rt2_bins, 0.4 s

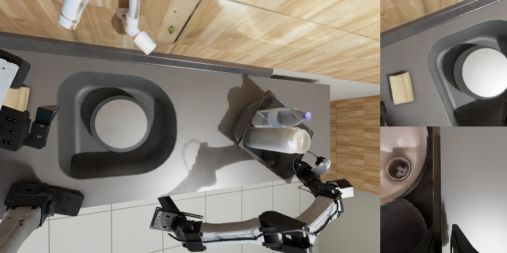R 394 -682 91, 57 -11 -81, -25 -97 -4, 14. L 279 271 322, 48 0 -88, -2 -100 -1, 98. Camera 290 100 719, 12 -33 -94, 31 -88 35

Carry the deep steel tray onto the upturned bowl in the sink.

0 128 127 127 128 128 128 227 128 128 128 128 128 128 0
